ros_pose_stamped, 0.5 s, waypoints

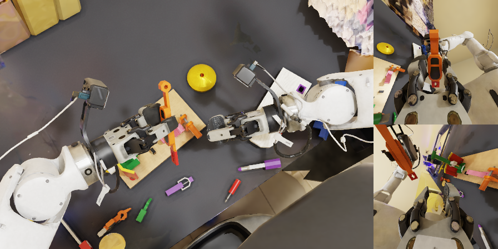R 347 -111 192, 37 92 -14, 35 -28 -89, 36. L 397 -39 295, -6 -99 -11, -62 -5 78, 37. Camera 208 46 1001, 22 -15 -96, -56 -83 0
right_pose: {position: {x: 0.3471, y: -0.1106, z: 0.1916}, orientation: {x: -0.756, y: -0.025, z: -0.263, w: 0.599}}
right_gripper: {position: 0.0365}
left_pose: {position: {x: 0.3966, y: -0.0385, z: 0.2953}, orientation: {x: 0.697, y: -0.262, z: 0.198, w: 0.638}}
left_gripper: {position: 0.0369}

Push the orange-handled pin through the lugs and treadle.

right_pose: {position: {x: 0.3655, y: -0.1394, z: 0.0613}, orientation: {x: -0.808, y: 0.148, z: -0.308, w: 0.480}}
right_gripper: {position: 0.0373}
left_pose: {position: {x: 0.4039, y: -0.0555, z: 0.2522}, orientation: {x: 0.732, y: -0.461, z: 0.126, w: 0.485}}
left_gripper: {position: 0.0000}
